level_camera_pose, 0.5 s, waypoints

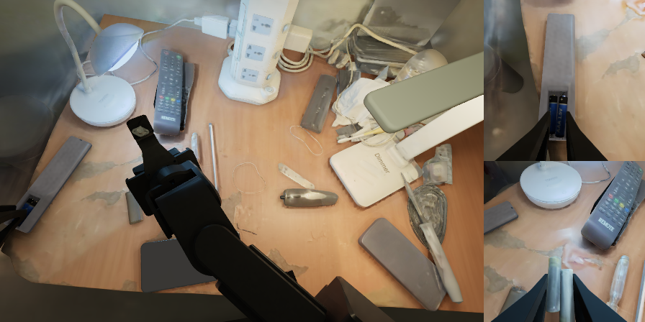R -96 424 169, -42 68 60, 82 1 57, 25. L -306 444 80, 23 76 61, 94 -2 -33, 16. Camera 480, 12 91 39, 99 -13 0
R476606292458568560582501557025 L423611270523576561594498467016

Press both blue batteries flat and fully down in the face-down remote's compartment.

R458607292459568561584501555016 L424611270521581555594499466016
